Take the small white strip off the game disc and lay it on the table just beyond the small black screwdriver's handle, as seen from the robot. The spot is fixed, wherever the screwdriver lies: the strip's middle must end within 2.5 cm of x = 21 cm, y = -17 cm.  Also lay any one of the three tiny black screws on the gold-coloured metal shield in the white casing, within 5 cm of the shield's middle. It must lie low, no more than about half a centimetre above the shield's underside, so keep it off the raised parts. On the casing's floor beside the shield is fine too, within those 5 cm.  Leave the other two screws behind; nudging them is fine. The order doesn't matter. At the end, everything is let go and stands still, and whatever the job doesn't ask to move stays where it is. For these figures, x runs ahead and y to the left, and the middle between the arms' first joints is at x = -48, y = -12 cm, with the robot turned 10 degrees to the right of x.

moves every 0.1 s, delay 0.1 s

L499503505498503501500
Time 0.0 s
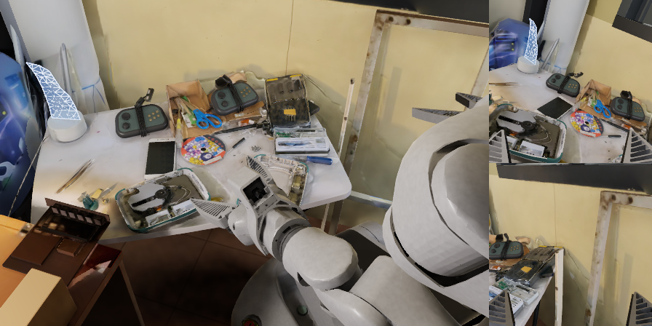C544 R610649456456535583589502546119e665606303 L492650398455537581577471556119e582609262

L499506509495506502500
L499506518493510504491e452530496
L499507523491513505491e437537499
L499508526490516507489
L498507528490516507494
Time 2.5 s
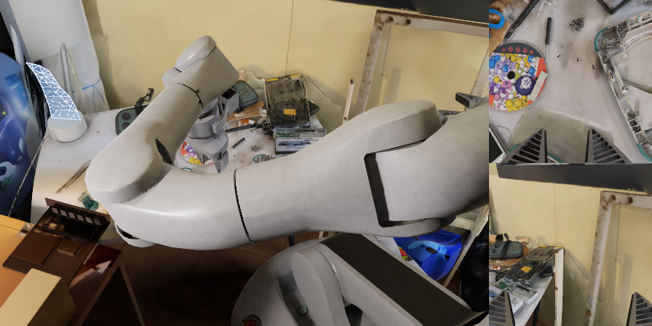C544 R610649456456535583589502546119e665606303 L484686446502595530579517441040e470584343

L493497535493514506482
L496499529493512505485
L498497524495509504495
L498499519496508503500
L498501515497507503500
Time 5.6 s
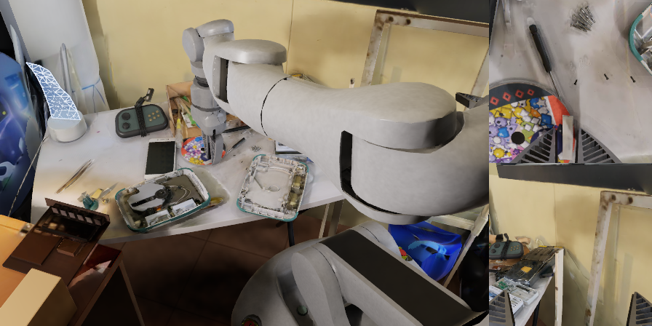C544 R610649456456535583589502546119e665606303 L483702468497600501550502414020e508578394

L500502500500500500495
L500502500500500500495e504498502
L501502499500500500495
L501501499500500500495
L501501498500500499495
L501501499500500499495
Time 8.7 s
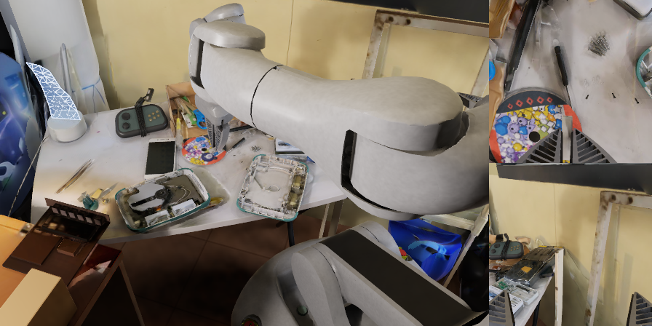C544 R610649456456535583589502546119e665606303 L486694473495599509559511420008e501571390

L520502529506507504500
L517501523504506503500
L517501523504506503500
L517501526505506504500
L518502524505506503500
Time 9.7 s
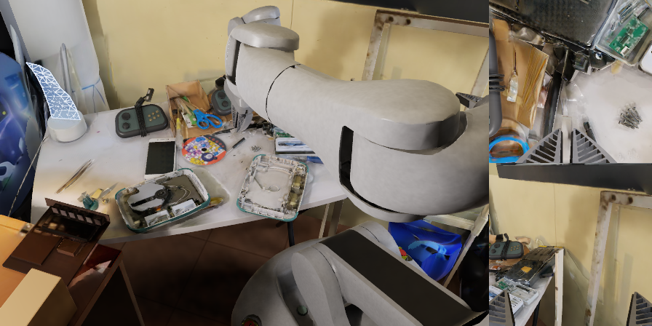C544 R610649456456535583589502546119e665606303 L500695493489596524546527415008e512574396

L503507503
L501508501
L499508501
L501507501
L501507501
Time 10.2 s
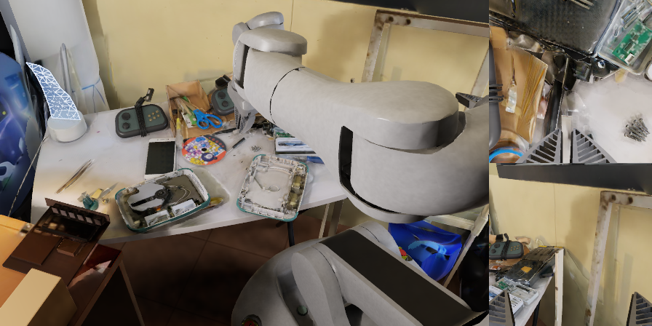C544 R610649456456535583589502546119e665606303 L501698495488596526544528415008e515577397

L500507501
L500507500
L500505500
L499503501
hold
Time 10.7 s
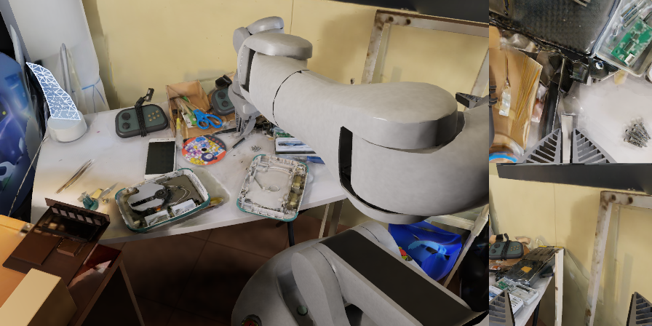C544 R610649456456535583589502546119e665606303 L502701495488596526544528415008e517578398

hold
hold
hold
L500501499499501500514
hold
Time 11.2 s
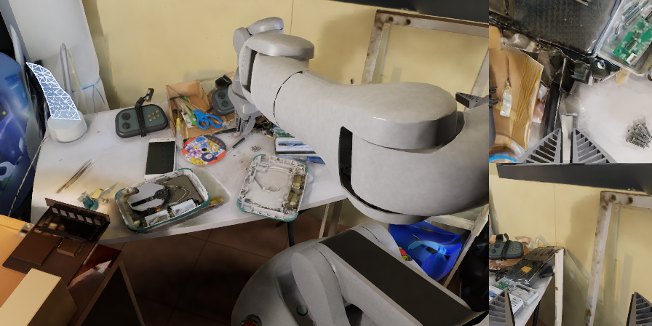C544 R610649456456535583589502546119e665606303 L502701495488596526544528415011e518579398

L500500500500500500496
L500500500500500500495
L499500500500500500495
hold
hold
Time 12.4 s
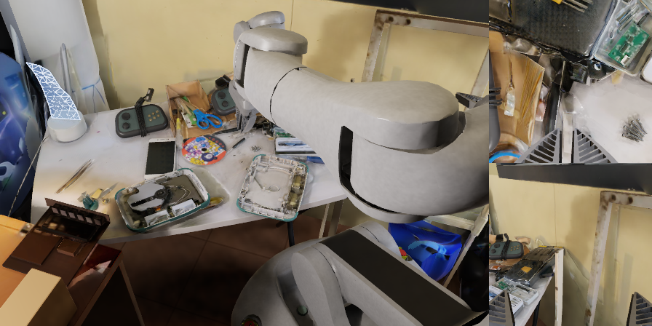C544 R610649456456535583589502546119e665606303 L502697494489596525544528414011e515576397

L499495478495485496500
L500497472494483495500
L500499469493482495500
L499499469493482495500
L501499472494483495500
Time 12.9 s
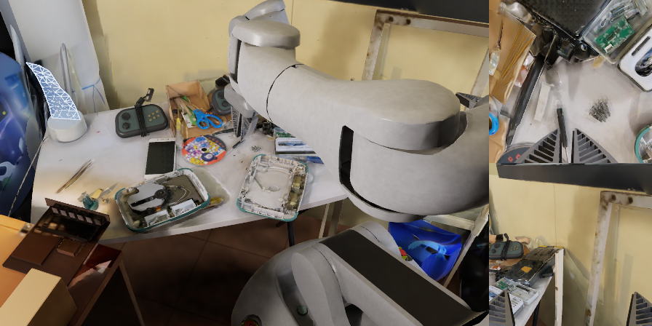C544 R610649456456535583589502546119e665606303 L501695482491599513567516427011e512573396

L500500475494485495500
L500501480495488496500
L501501484496490497500
L503501486497491497500
L503501488497492497500
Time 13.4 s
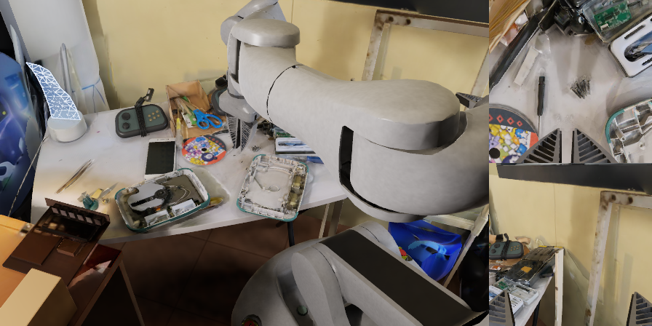C544 R610649456456535583589502546119e665606303 L501695472495600503582505443011e512573396

L500502489497493498500
L502501493498496498500
L503502495
L502504496
L502505495499498499500
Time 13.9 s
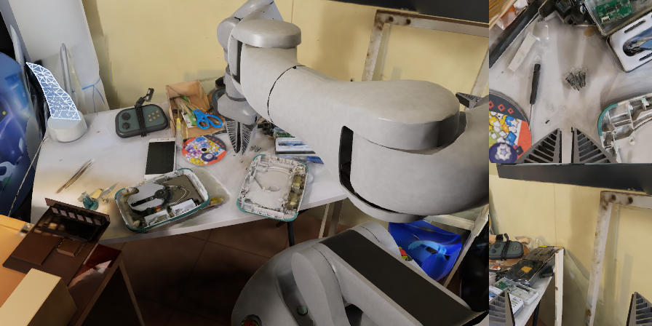C544 R610649456456535583589502546119e665606303 L501695469498600500586502449011e512573396

L502505494
L502504495
L502503496
L502501498
L502500498
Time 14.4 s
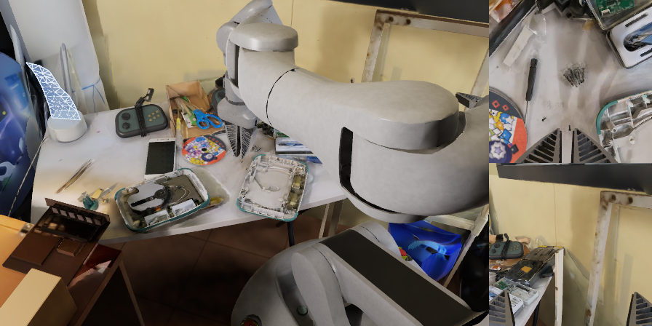C544 R610649456456535583589502546119e665606303 L501697467498600500586501450011e511574396

L502500498
L502500499
hold
L502500499
L502500499
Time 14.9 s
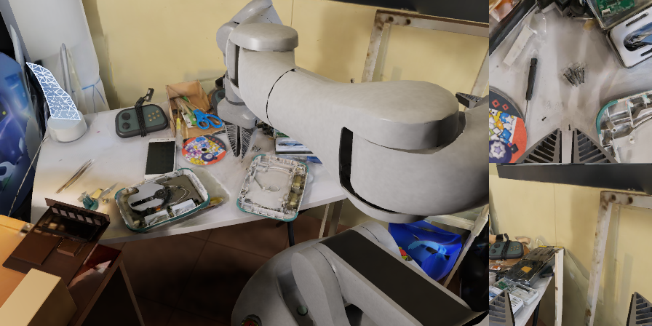C544 R610649456456535583589502546119e665606303 L501697467498600499587501450011e511574396

L502500499
L502500499
L502500499
L502500499
L502500499
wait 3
L501505499
L501510500500499500500
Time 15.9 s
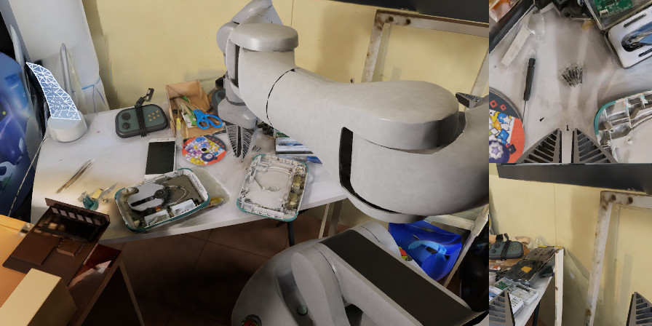C544 R610649456456535583589502546119e665606303 L501697467499600499587501450011e512574396

L501511501
L501509502
L500507502
L499506501
L498505501
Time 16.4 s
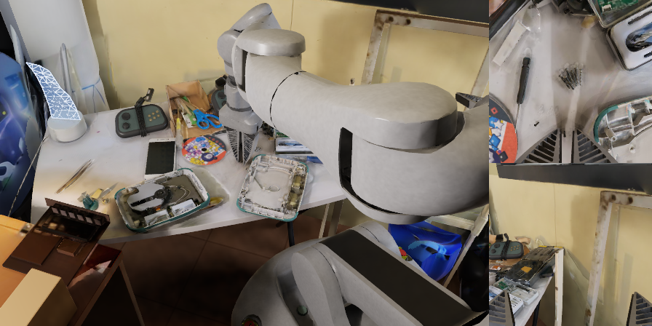C544 R610649456456535583589502546119e665606303 L502702467499600499587500451011e514576397

L497504501
L497503501
L497502502
L497503501
L498503501
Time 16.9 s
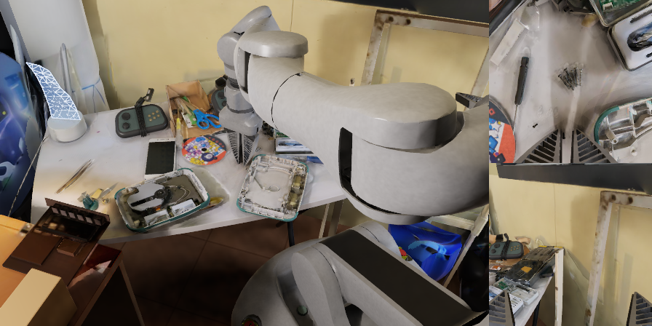C544 R610649456456535583589502546119e665606303 L502702467500600499588500452010e515577397

L498503501500501501495
L498503501500501501495
L500502500500501500496
L501502499
L501502499
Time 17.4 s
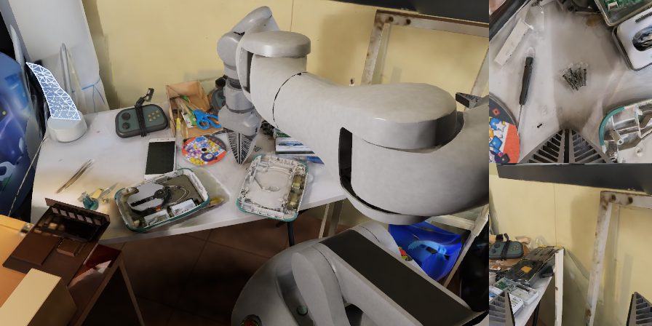C544 R610649456456535583589502546119e665606303 L501703467499600499587501451001e516577397

L501502499
L501497499500500500509
L501493499
L500483500
L499476501
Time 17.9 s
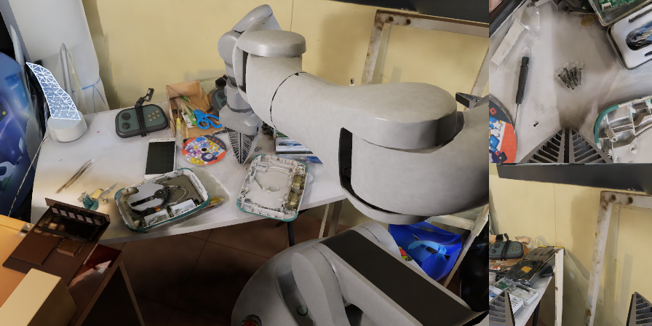C544 R610649456456535583589502546119e665606303 L502701467499600499587500451001e514576397

L500473500
L500474500
L499484500e495486499
L498494501e500491500
L496496504
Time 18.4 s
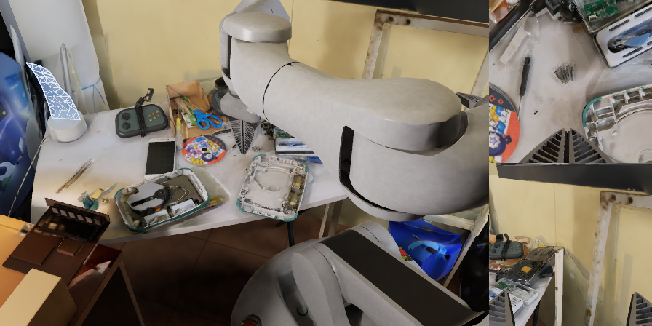C544 R610649456456535583589502546119e665606303 L503692465499600498587500451001e509570395

L499498503
L499499502
L499499502
hold
hold
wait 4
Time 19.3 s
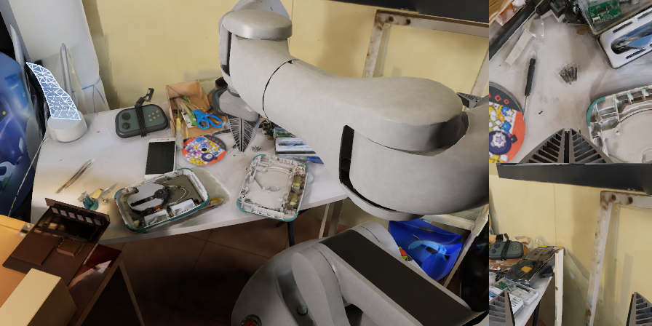C544 R610649456456535583589502546119e665606303 L503691466499600499587501451001e509569395

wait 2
L510500494501499502500
L520500488501497503500
L526503478500495503500
L528504475500494504500
L527497480502494506500e500480500
L532495477502493507500e498487498
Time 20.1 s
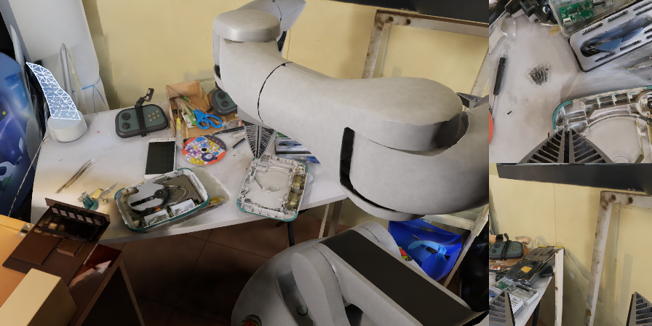C544 R610649456456535583589502546119e665606303 L513692461496600501590504456001e505568393

L536495474502492508500e497493498
L539495472502492508500
L530495476501493507500
L531496472500493507500e506485502
L531496474501493507500e510479504
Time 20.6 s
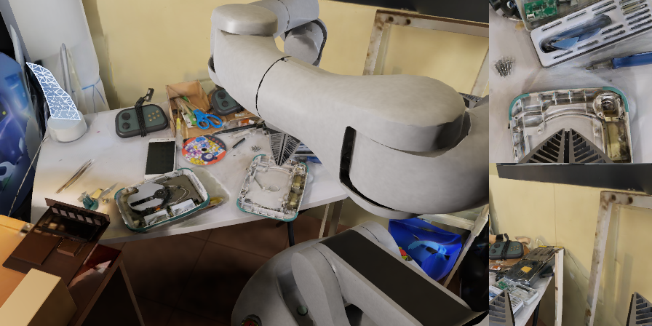C544 R610649456456535583589502546119e665606303 L526692452489599502593511465001e504565393

L527493485503495506500
L517494495503498503500
L511503496502498502500e512488504
L510509494e516489506
L512505498501499501500
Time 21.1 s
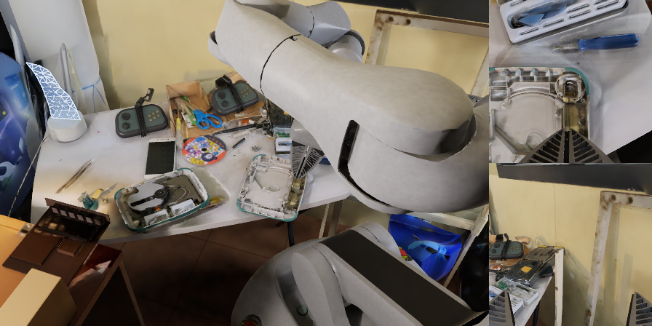C544 R610649456456535583589502546119e665606303 L536693445481598503594519473001e509559394

L507503498
L502506499
L499508499e513490504
L498508500e516487504
L500500507
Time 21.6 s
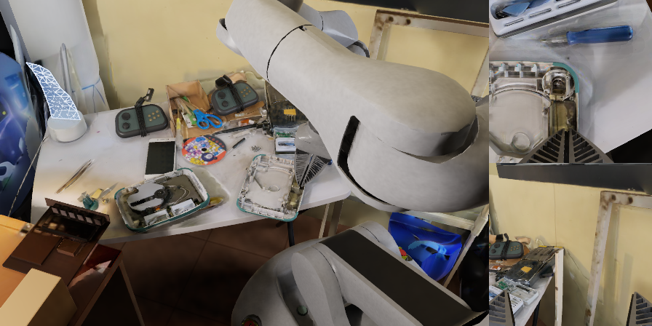C544 R610649456456535583589502546119e665606303 L537697443481598502595519474001e513557396

L500503503
L499505501
L499506501e510495503
L499505501e512493503
L501499504
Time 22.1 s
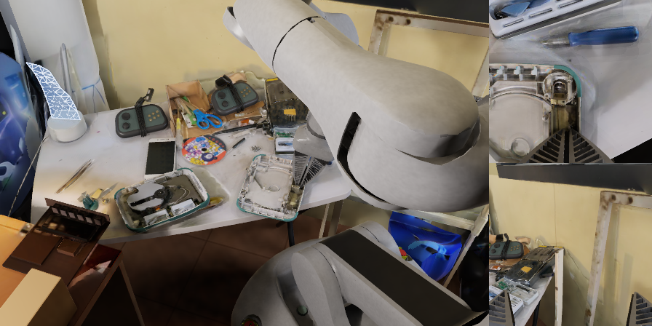C544 R610649456456535583589502546119e665606303 L537699444481598503595519474001e517555397

hold
hold
hold
L501500500500500500514
L501500500500500500507
hold
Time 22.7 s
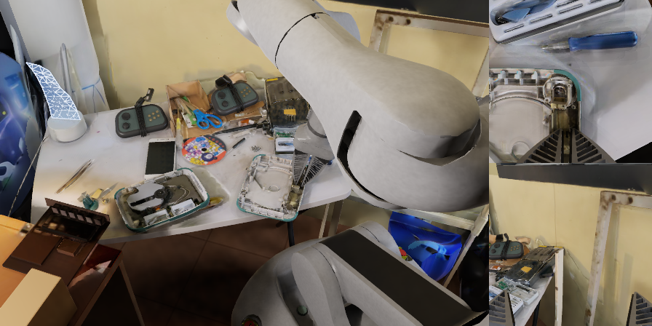C544 R610649456456535583589502546119e665606303 L537699445481598504594520473008e518554397

hold
hold
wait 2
L502490499
L504479498
L504470493501500500514
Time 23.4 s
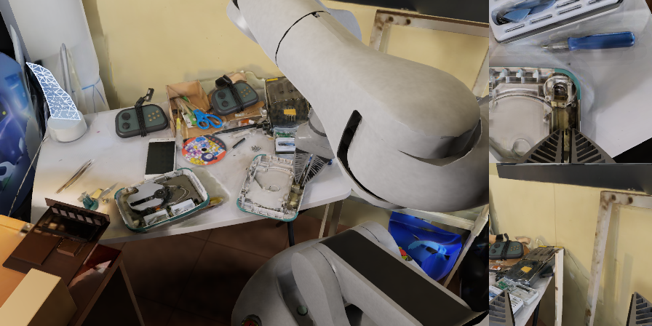C544 R610649456456535583589502546119e665606303 L538696444481598503595519474006e518552397

L501467487500501501514
L500471489500501500517e501468490
L500476491501500500511e504470491
L500485497501500500506
L499495500
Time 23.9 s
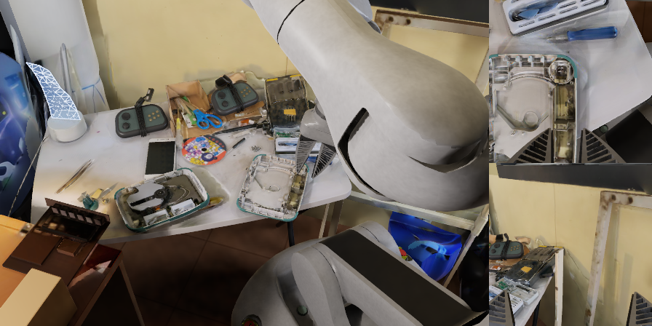C544 R610649456456535583589502546119e665606303 L539683439481598504595520474028e518540393

L499500499
hold
hold
hold
hold
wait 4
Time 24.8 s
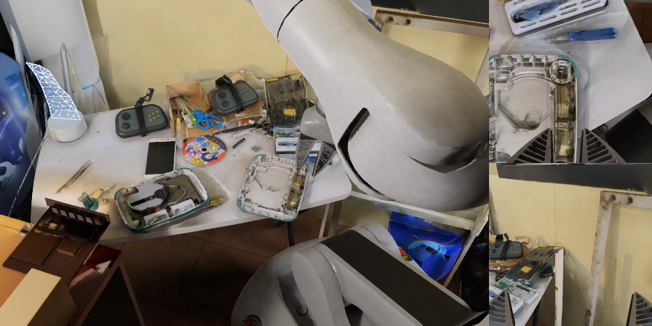C544 R610649456456535583589502546119e665606303 L539683439481598504595519474029e518539393

hold
hold
hold
hold
hold
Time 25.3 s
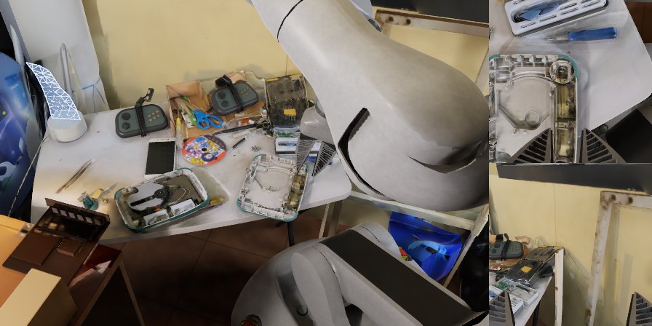C544 R610649456456535583589502546119e665606303 L539683439481598504595519474029e518539393

hold
hold
hold
hold
hold
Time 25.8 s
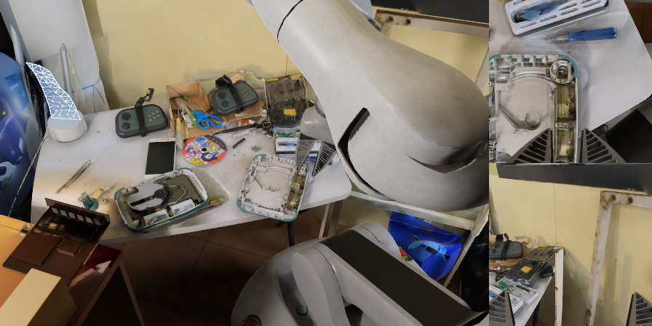C544 R610649456456535583589502546119e665606303 L539683439481598504595519474029e518539393

done
